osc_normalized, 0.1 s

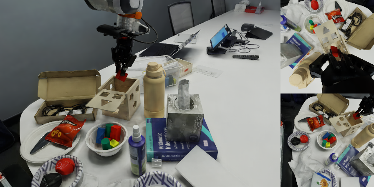R 580 190 211, -29 5 -95, 15 99 1, 30. Camera 69 -349 558, 65 55 -53, 63 -78 -4

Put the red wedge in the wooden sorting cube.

[0.022, 0.007, -0.003, 0.003, -0.001, -0.020, 1.00]
